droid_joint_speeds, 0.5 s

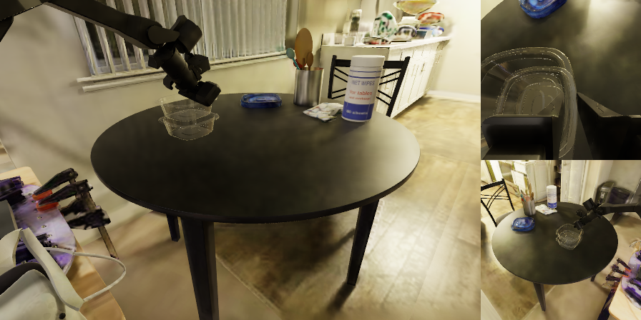R joints -2 123 100 -27 -12 2, 565 19 118, 64 18 -75, 7 -98 -18, 13. Camera 120 -576 295, 63 62 -46, 69 -72 -3

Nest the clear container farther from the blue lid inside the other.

[0.00, 0.02, -0.09, 0.11, 0.01, 0.00, 1.00]
